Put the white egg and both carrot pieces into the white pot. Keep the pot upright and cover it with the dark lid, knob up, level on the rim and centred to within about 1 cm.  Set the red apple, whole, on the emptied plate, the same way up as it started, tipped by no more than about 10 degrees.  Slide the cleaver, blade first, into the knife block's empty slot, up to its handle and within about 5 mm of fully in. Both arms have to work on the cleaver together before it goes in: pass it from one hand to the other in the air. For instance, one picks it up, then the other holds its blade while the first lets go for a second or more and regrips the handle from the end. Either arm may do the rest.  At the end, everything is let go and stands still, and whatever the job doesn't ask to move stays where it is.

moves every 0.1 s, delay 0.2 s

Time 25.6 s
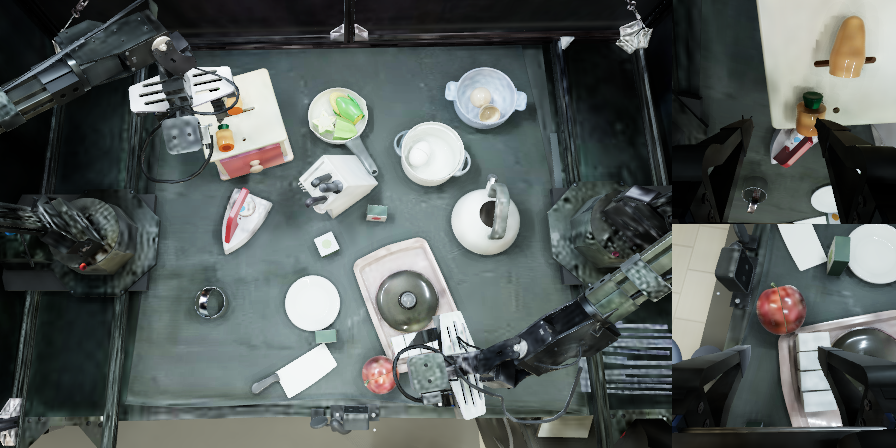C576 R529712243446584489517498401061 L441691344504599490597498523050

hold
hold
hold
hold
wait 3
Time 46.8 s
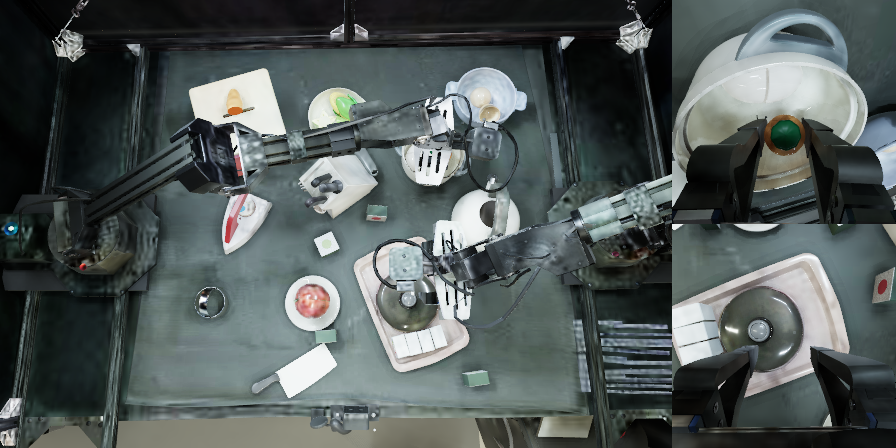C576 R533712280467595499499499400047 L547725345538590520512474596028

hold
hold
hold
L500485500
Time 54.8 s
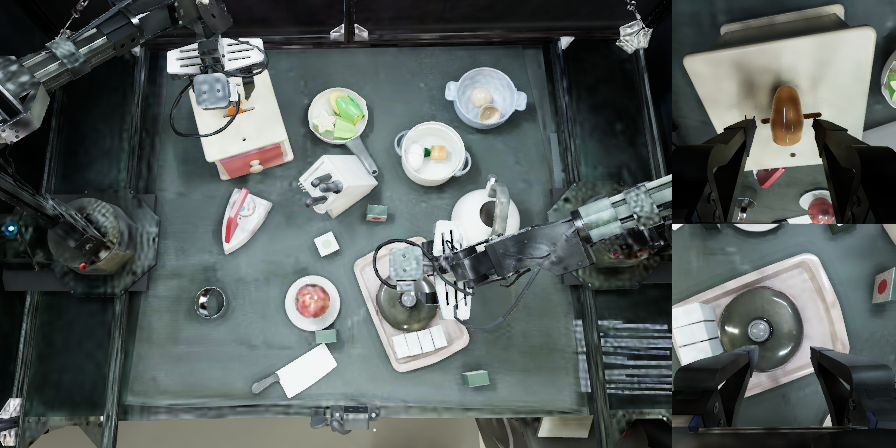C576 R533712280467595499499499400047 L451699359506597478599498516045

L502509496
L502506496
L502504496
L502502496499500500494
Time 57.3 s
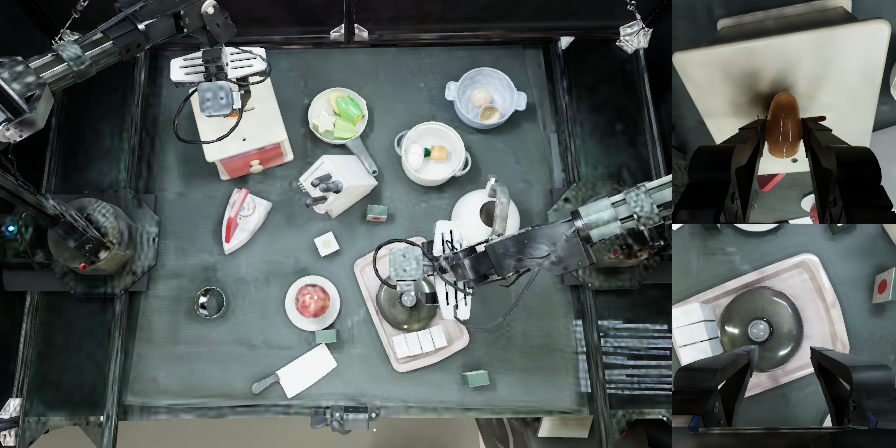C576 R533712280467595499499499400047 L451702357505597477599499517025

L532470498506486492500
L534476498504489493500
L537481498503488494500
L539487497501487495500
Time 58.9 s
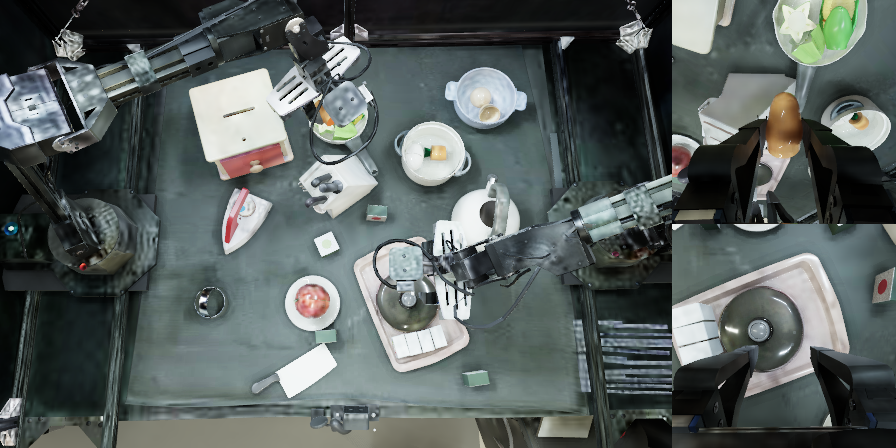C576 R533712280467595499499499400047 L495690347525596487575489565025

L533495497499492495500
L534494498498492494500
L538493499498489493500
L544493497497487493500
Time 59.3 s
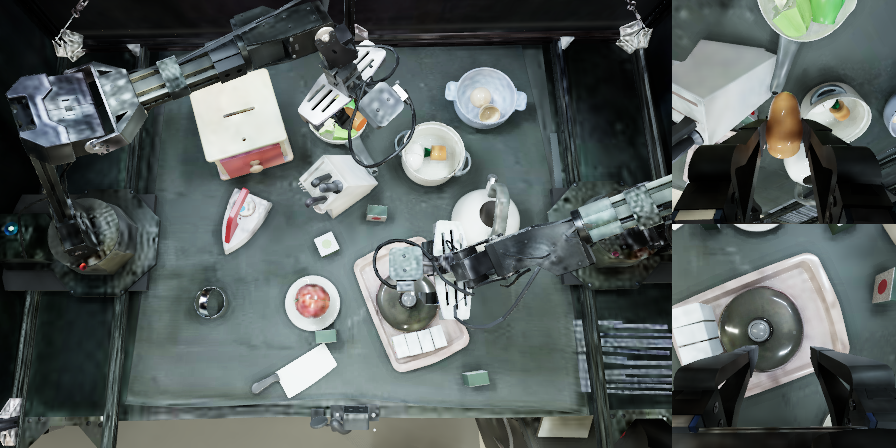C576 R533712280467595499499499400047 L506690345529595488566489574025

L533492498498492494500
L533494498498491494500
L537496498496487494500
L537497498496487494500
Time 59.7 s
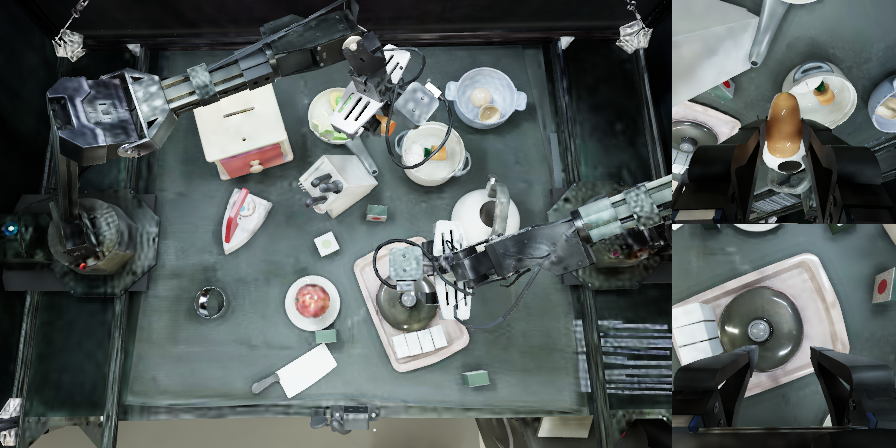C576 R533712280467595499499499400047 L518691342534593488556490582025

L538501496495486494500
L539504497493483494500
L529502500495487495500
L525505502495487496500
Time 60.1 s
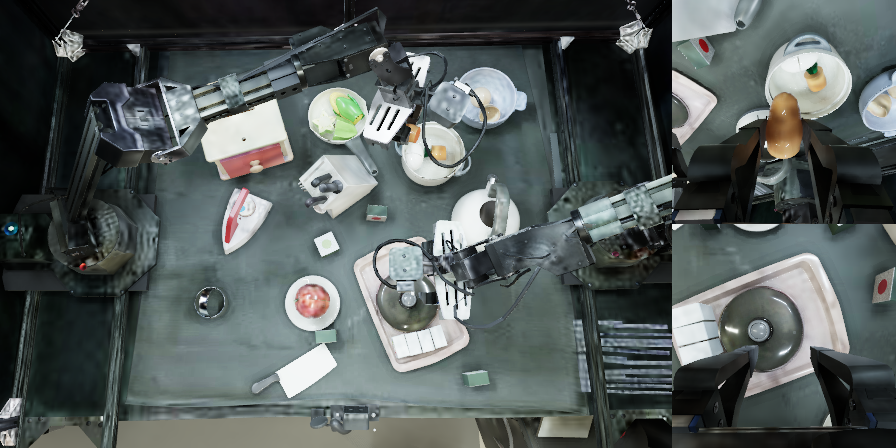C576 R533712280467595499499499400047 L529694340539591488541495591025

L527509502493484496500
L526518501491481498500
L524521501491481499500
L518524502491481501500
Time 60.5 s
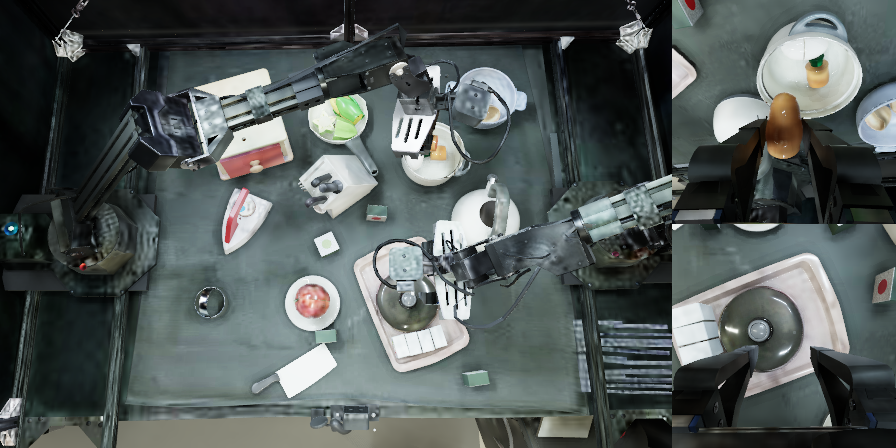C576 R533712280467595499499499400047 L537701338541590487522503597025

L515524504492482501500
L511512506495488500500
L508508507497490499500
L506507506497491499500
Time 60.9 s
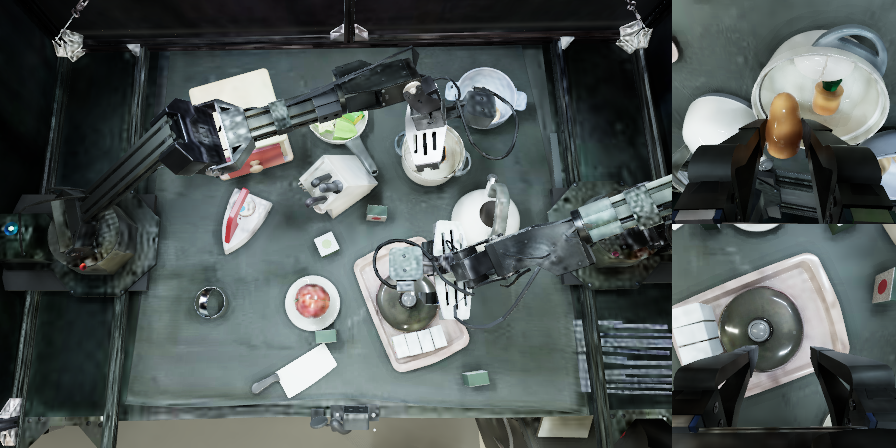C576 R533712280467595499499499400047 L541713336538591486500516599025

L505509507497491500500
L504510506497492500500
L504504507499494499500
L504500508500496498500
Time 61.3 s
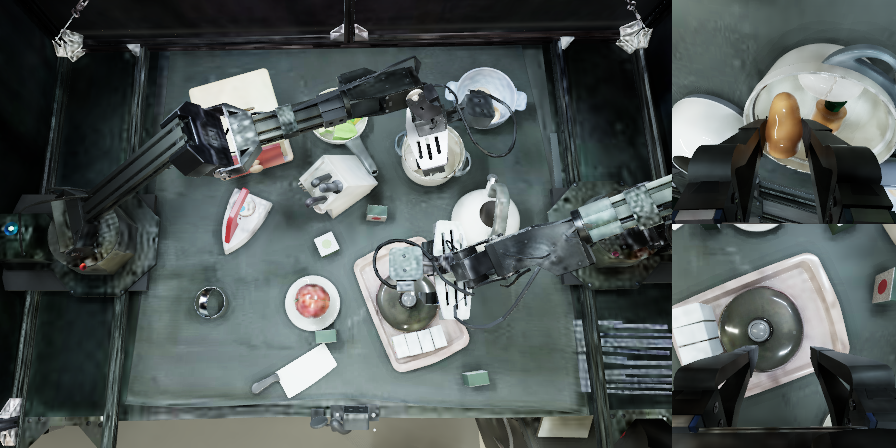C576 R533712280467595499499499400047 L542720336537592485489520597025

L503500507
L503501507
L504501508501499498500
L504501508
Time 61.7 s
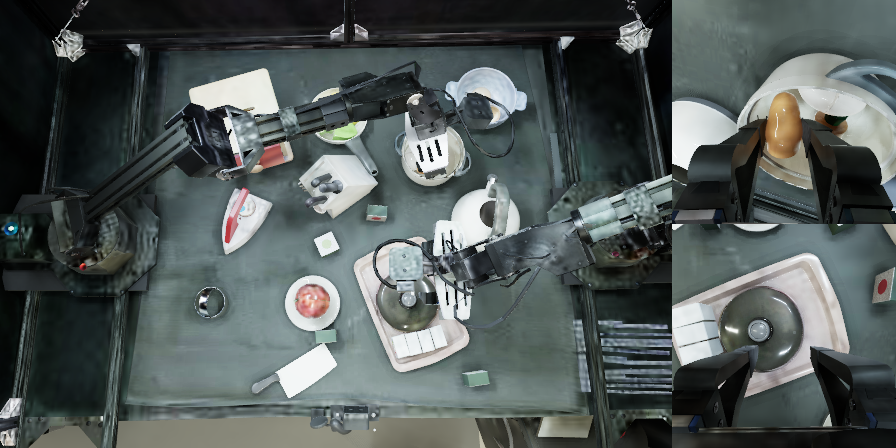C576 R533712280467595499499499400047 L542723335536592485485522596025

L503499508501498497500
L505492508501498496500
L504490508501499497500
L503488509502499497500
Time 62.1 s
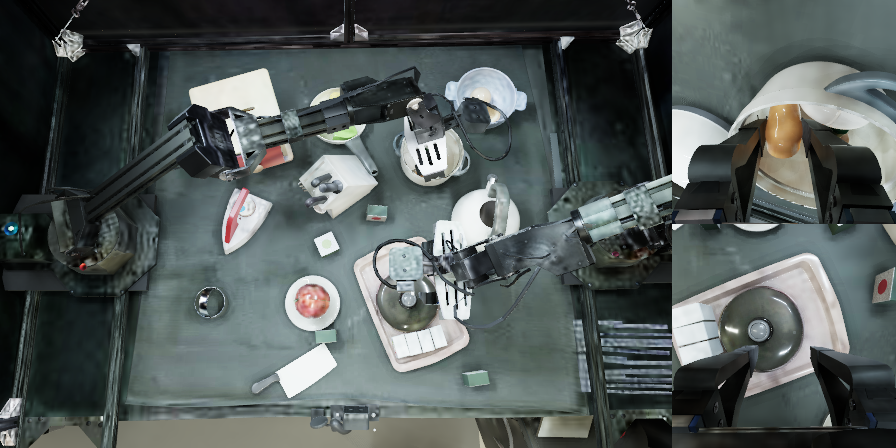C576 R533712280467595499499499400047 L542727335535592484484522596025

L504487509502499496500
L504487509502499496500
L504487509502499497500
L504487507501499497500
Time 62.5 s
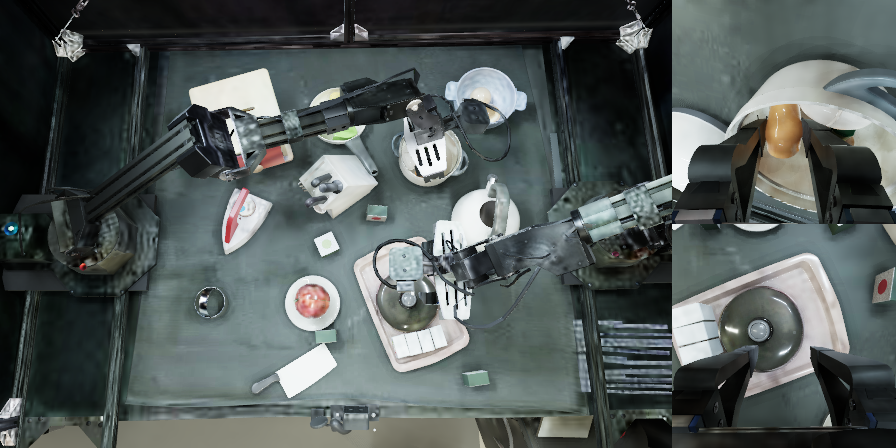C576 R533712280467595499499499400047 L542727335535592484484523596025

L503488507501499497500
L502491506
L501492505
L500494502
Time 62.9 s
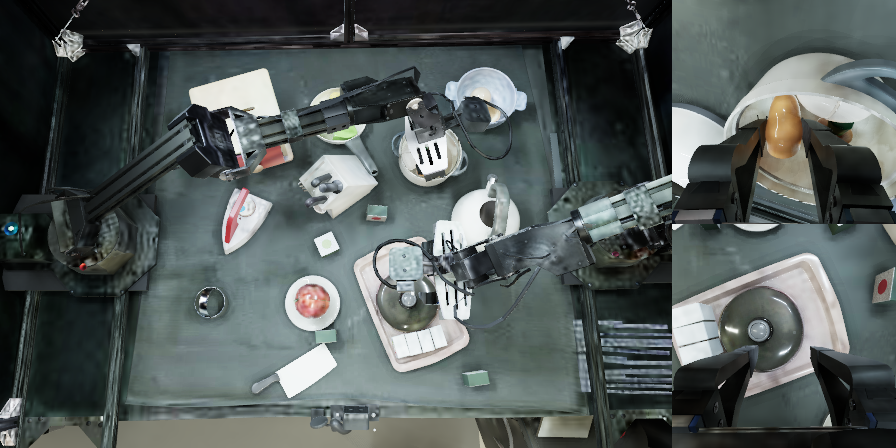C576 R533712280467595499499499400047 L543726336537592485484522596025

L499498501
hold
hold
hold
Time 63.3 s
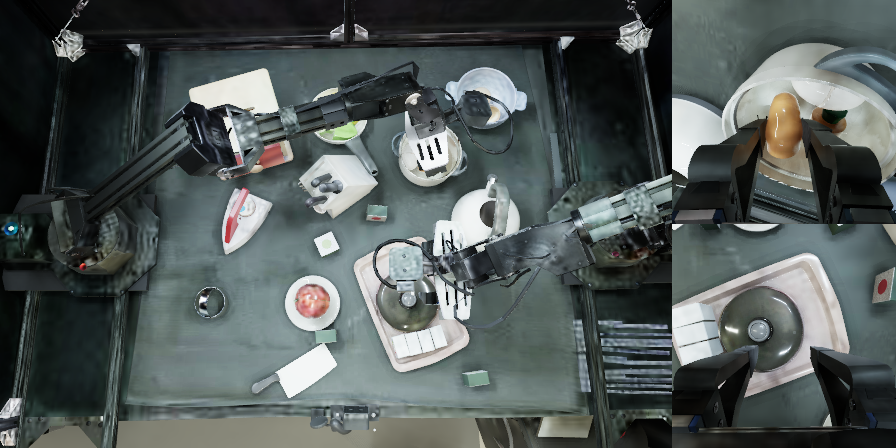C576 R533712280467595499499499400047 L543724337538591486483522596025

R496491493 L500501499500501500514
R493483488 L500500500500501500511
R488496481 L500500500500501500507
R485514476
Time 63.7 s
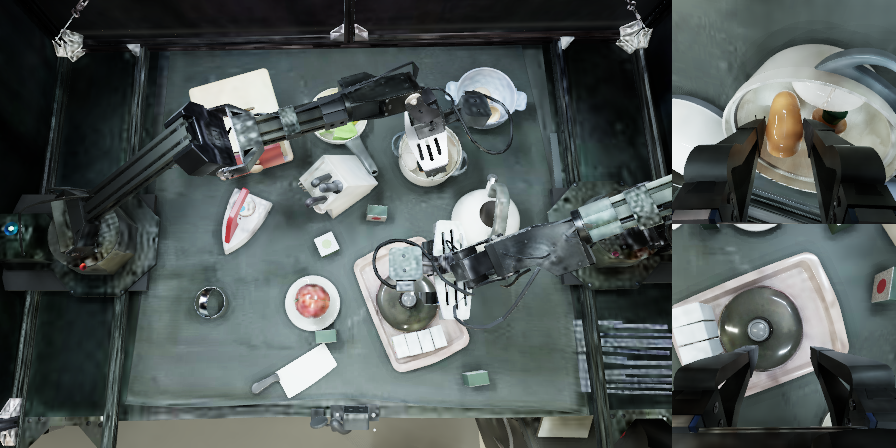C576 R533711279468595499499499400047 L543724337538591486483522596032

R488519480
R491522487 L501490500
R494527493 L501479500
R496527496 L501469500501496499500
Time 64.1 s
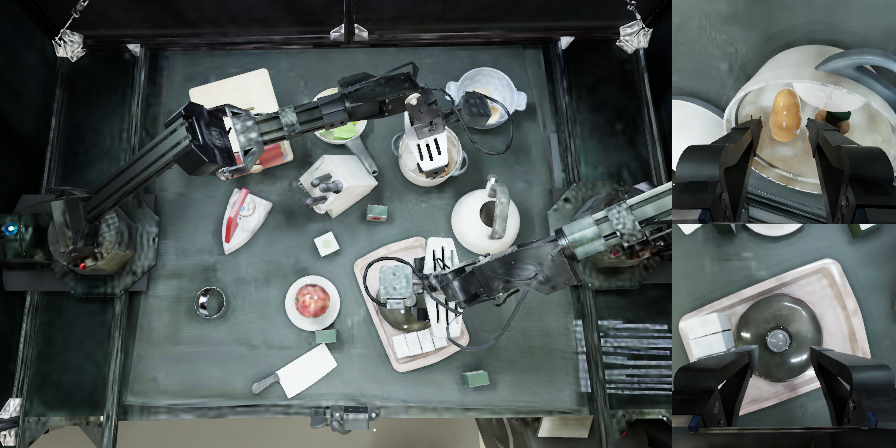C576 R530715273469595499499499400047 L543724337538591485484522596035

R501524498 L500465501502493498500
R502515499 L501458501502491496500
R503507499 L501455498502491495500
R503503499 L500457496502491495500
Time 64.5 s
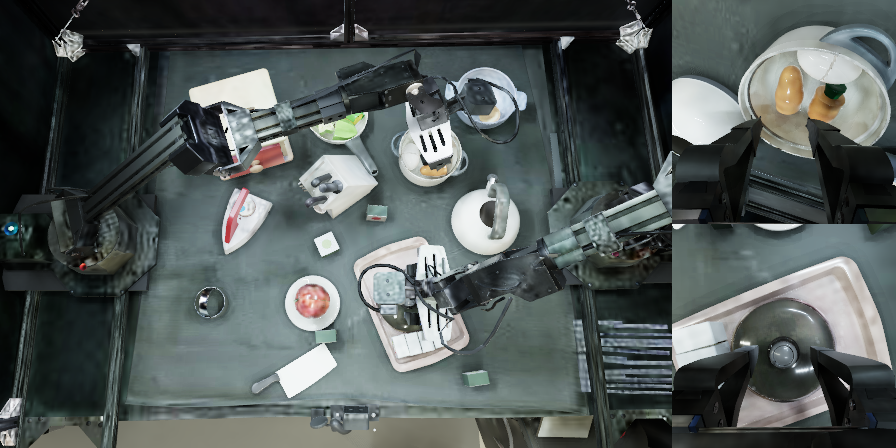C576 R528723272467594499499499400047 L543714338540591489479521596035

R503503499 L501470495502494496500
R503502499500500499494 L500471493501494496500
R503502499500499499494 L500468492501493495500
R503502499500499499488 L499461493501491494500
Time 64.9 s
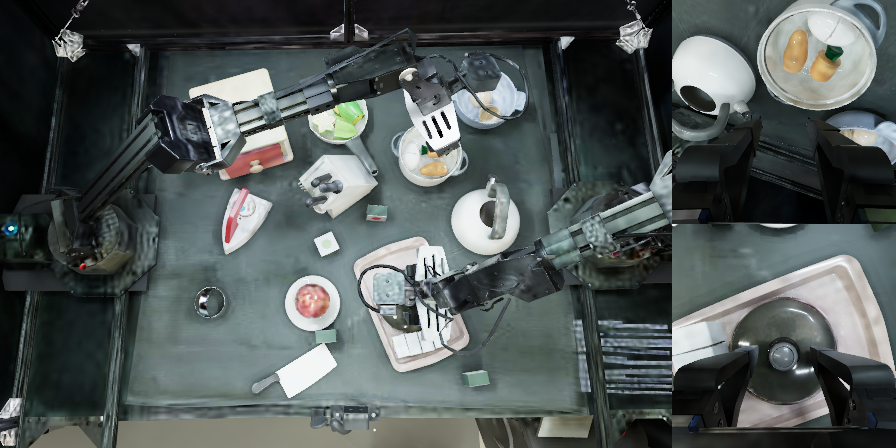C576 R528724272467594499499499400046 L543699339546588495471520594036

R502501499500500499488 L500469493501493496500
R501500499500500500488 L495473488500493497500
R500500500500500500488 L491473483499491498500
R500500500500500500488 L488465479499489497500
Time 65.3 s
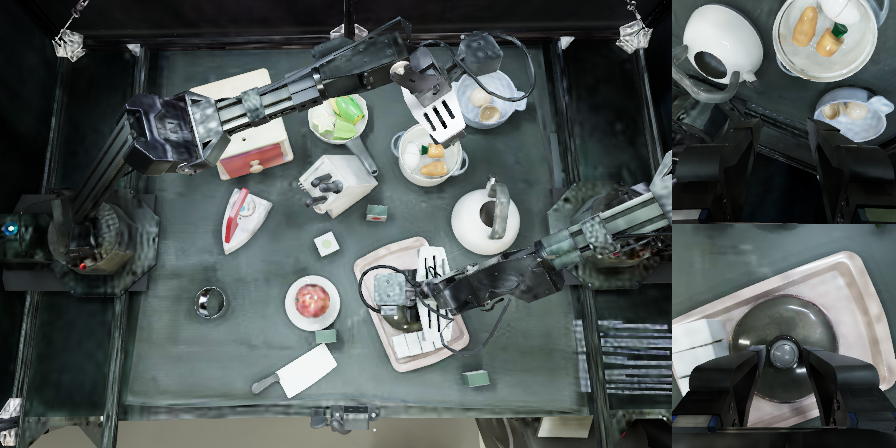C576 R529724272468595499499499400032 L543688338552586501463521590036

R500500500500500500488 L491476483500492498500
R500500500500500500494 L486489478499494500500
R500500500500500500494 L479499473498493503500
R500500500500500500494 L474499467498492504500
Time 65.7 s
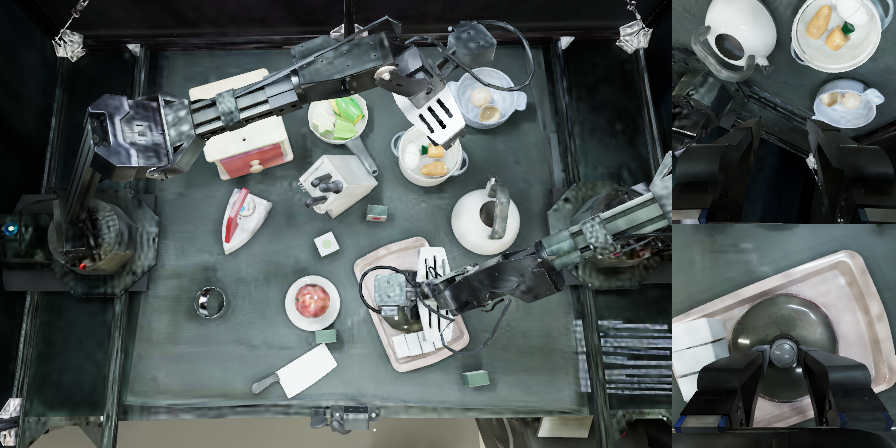C576 R529725272468595499499499400026 L539677333554584506453524585036

R500500500500500500504 L482501473499495503500
L482509473499497504500
L479517473499497506500
L475521470499496507500
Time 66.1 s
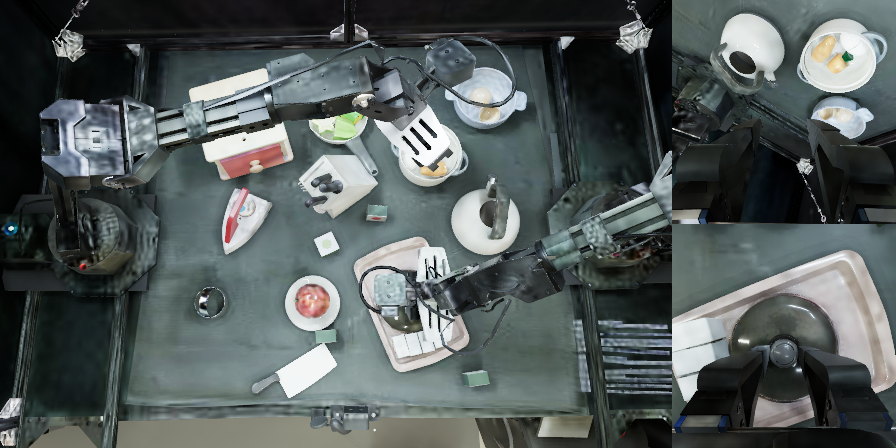C576 R529725272468595499499499400026 L531674324551585508446525580036

L482517474499498506500
L481518474500499505500
L478522474500498506500
L475523470500498507500
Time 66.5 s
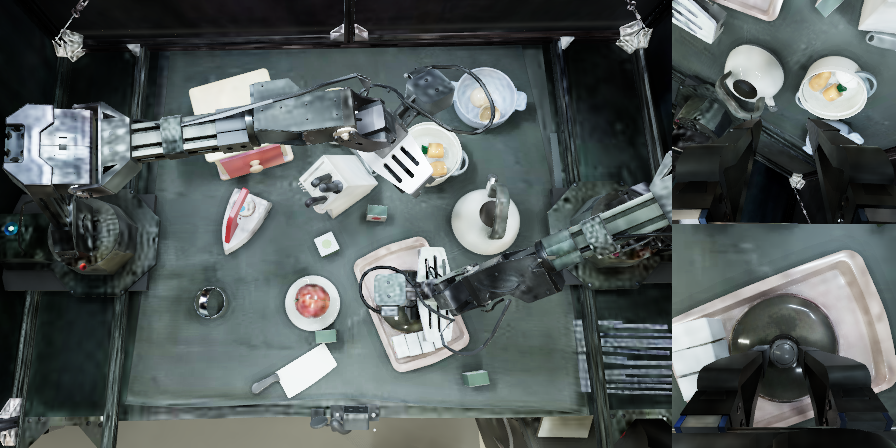C576 R529725272468595499499499400026 L524677316546588509441523577036

L482520474500499506500
L481521474501500506500
L478522474501499506500
L474524470501499506500
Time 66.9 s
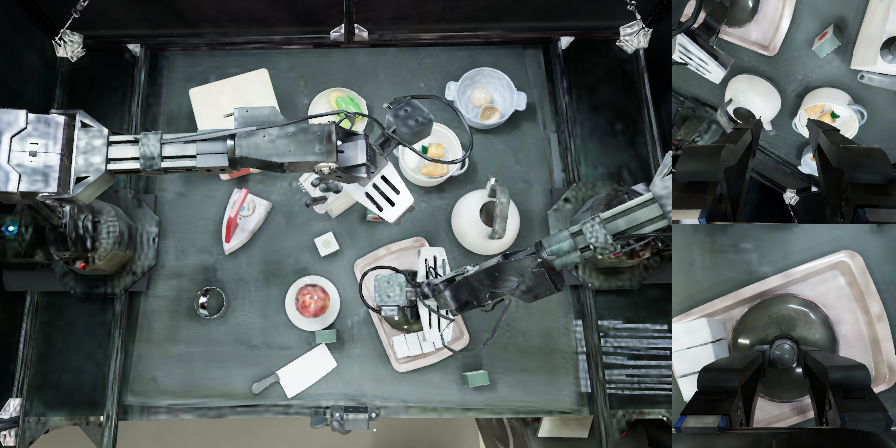C576 R529725272468595499499499400026 L516681307541591509438520576036

L480520475501500505500
L480521476502501505500
L478523474502500505500
L475525471502500505500
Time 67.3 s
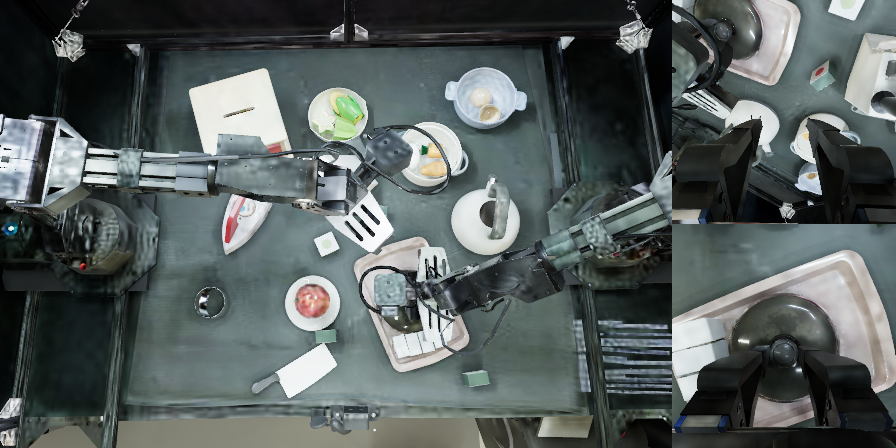C576 R529725272468595499499499400026 L508685298537592510436518575036

L481522475502501505500
L480521476503502505500
L477523475503502505500
L473525471503502505500
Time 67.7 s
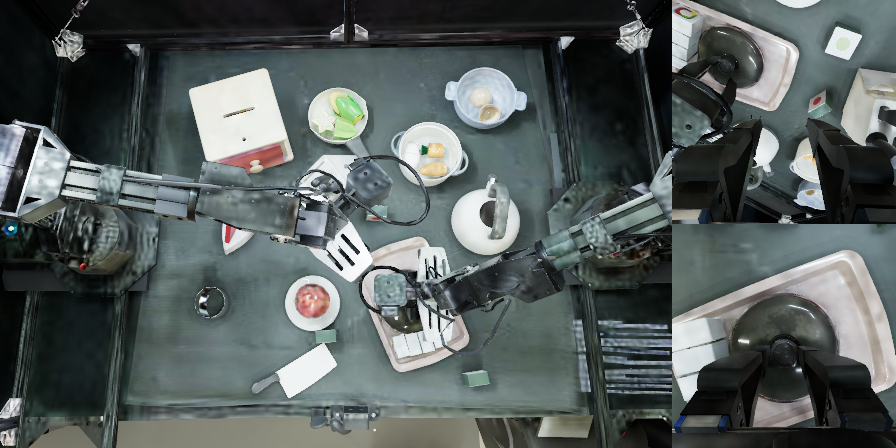C576 R529725272468595499499499400026 L501689290534593511435515575036

L479522476503502504500
L479522477504502504500
L477524475504503504500
L474526471504504504500
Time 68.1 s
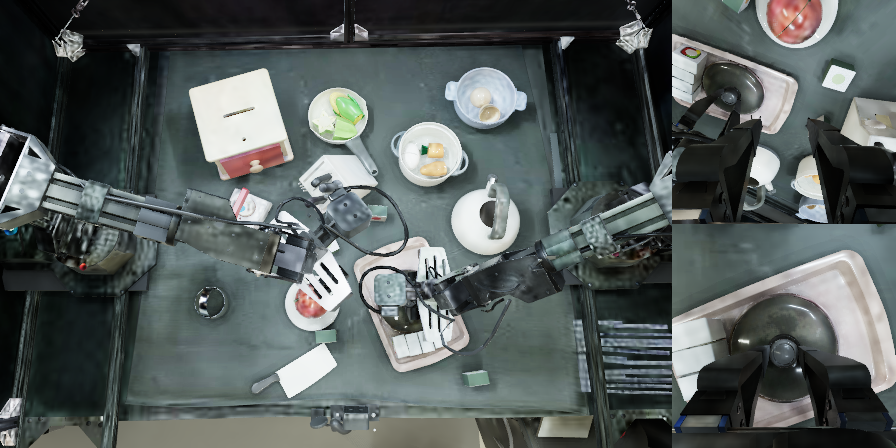C576 R529725272468595499499499400026 L493693281532594512436512576036

L479522477504503504500
L479522478504503503500
L476524476504504503500
L472526472505505503500
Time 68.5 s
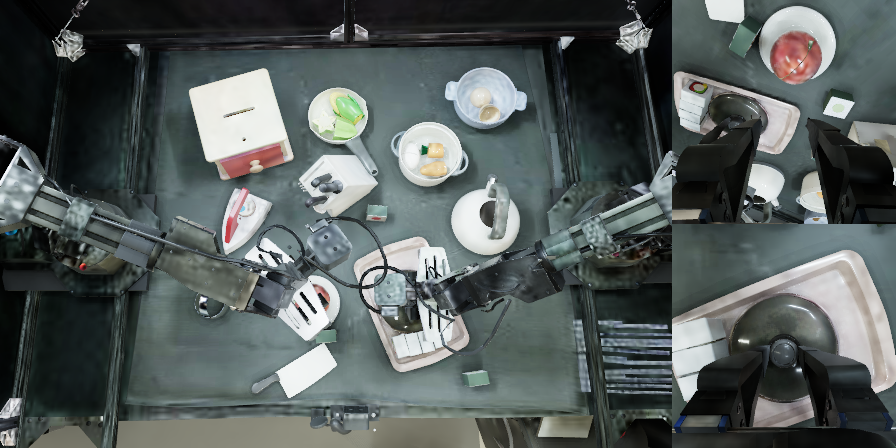C576 R529725272468595499499499400026 L486697273531594513438510578036

L478522477504504503500
L479522478505504503500
L477525477505504502500
L472527472505505502500
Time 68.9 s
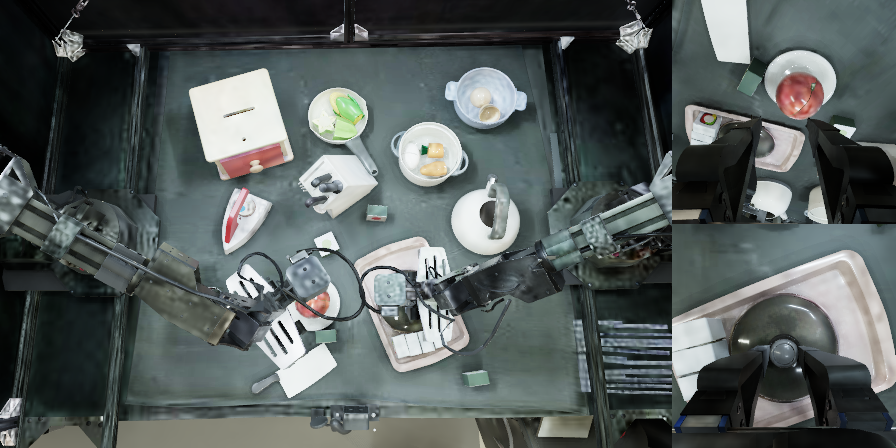C576 R529725272468595499499499400026 L478701264531594514441507580036

L477524478505505502500
L478525480506504502500
L479526482506504502500
L478528481506504503500
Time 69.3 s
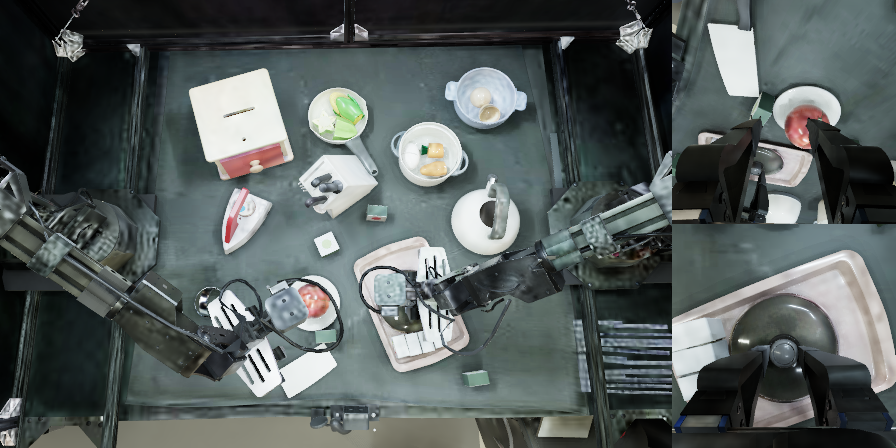C576 R529725272468595499499499400026 L471705255532594514445506583036

L480527484507504503500
L485525490506503503500
L489524494506503503500
L490525496506502503500
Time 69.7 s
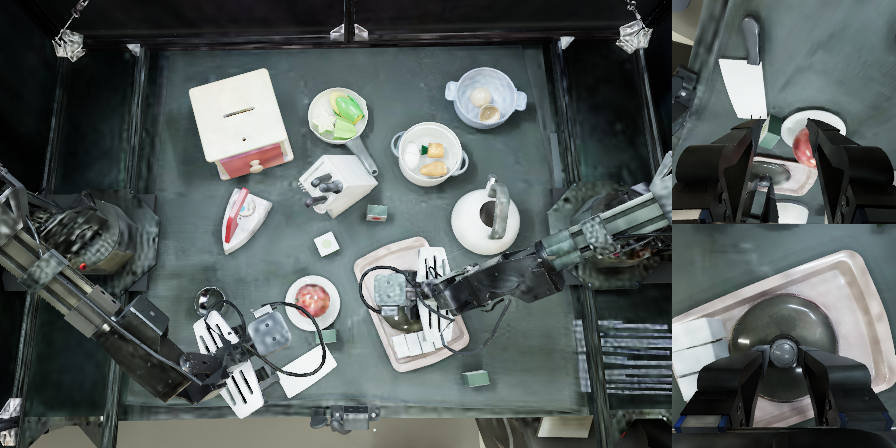C576 R529725272468595499499499400026 L465709249533593515448505585036

L491525497506502503500
L491524497506502503500
L492523499506501503500
L492523499506501503500
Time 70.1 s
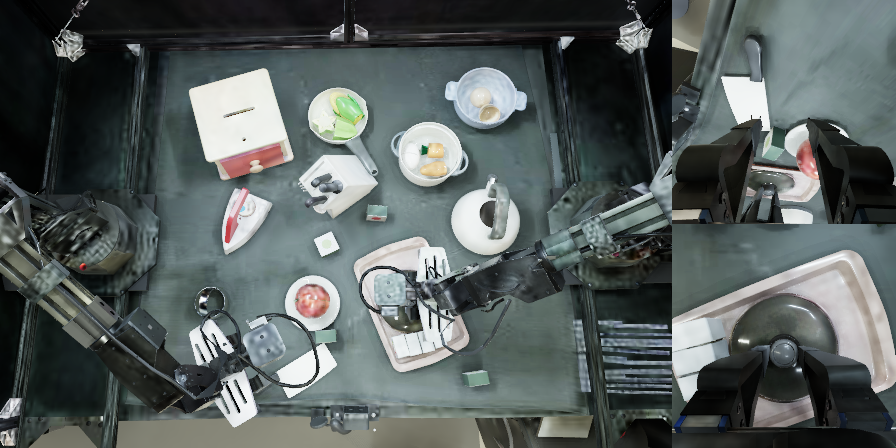C576 R529725272468595499499499400026 L463712246533593516449503586036

L492522499506502503500
L492521500505502503500
L494519501505501503500
L495517503505500503500
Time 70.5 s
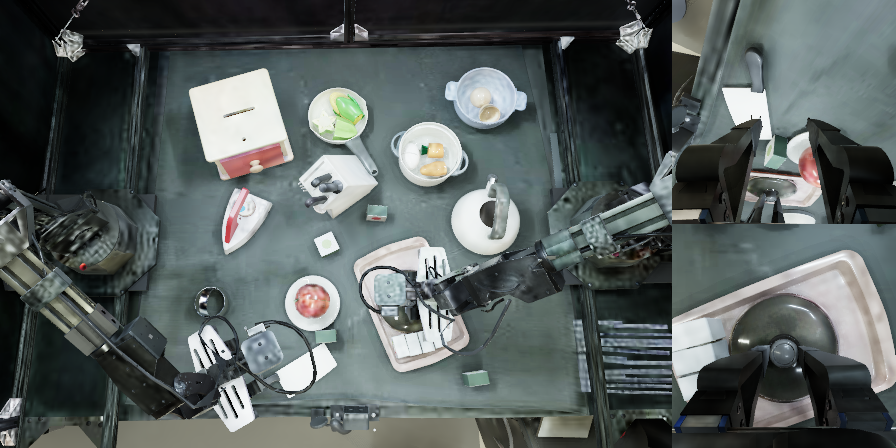C576 R529725272468595499499499400026 L462714245532593517450502587036

L496516503505500502500
L496515503505501502500
L496515502505501502500
L497511503503501502500
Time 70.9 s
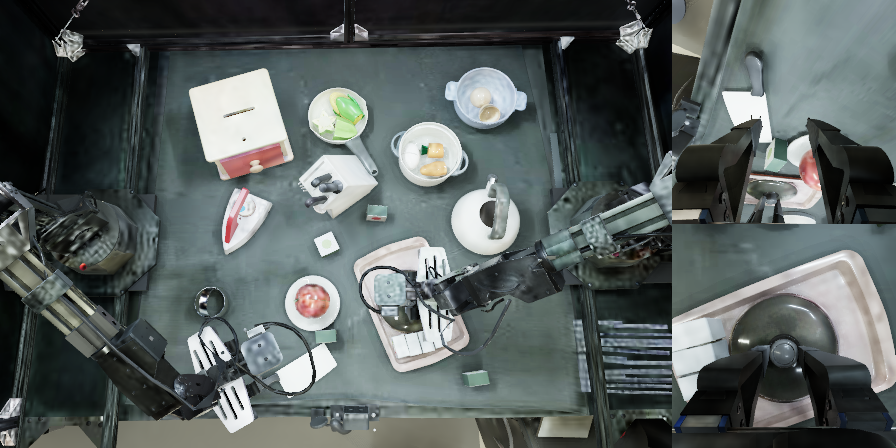C576 R529725272468595499499499400026 L461715245532593518450501587036

L497507502
L499504502
L500502501
hold
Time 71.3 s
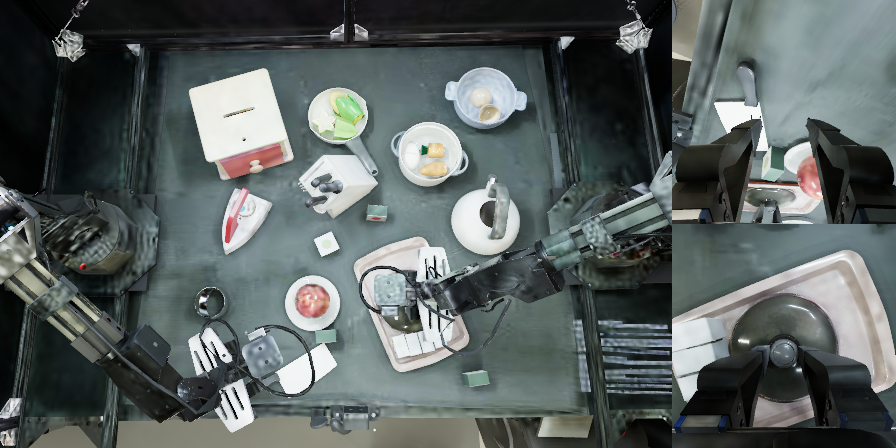C576 R529725272468595499499499400026 L460718245531593520451497587036

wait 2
R500486500
R500472500
R498451503
R495436504499500503500
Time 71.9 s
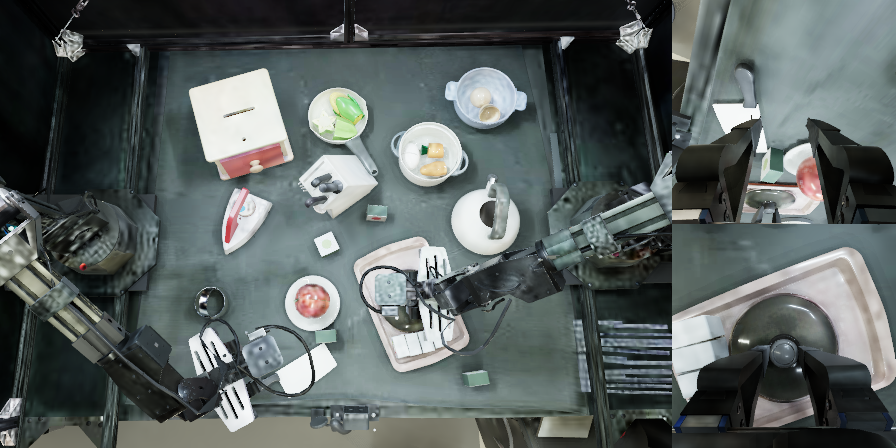C576 R530724272470595500499499400026 L460719245530593520451497587036

R496434516498500503500
R499437528498501503500
R500449537498502503500
R501460539499503503500
